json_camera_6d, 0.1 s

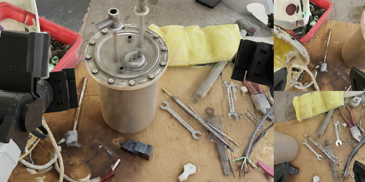R 220 -43 653, -13 -9 99, 96 22 15, 82. L -172 -8 655, -10 -15 98, 99 -11 9, 78. Camera 784, 0 -59 -81
{"right": {"position": [0.220, -0.043, 0.653], "rotation": [0.229, -0.972, -0.056, 0.965, 0.219, 0.147], "gripper": 0.082}, "left": {"position": [-0.172, -0.008, 0.655], "rotation": [-0.093, -0.983, -0.160, 0.990, -0.108, 0.087], "gripper": 0.078}}

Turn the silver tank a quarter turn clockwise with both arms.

{"right": {"position": [0.203, -0.061, 0.661], "rotation": [0.443, -0.876, -0.190, 0.858, 0.353, 0.372], "gripper": 0.076}, "left": {"position": [-0.152, -0.027, 0.652], "rotation": [-0.290, -0.844, -0.450, 0.948, -0.317, -0.016], "gripper": 0.072}}
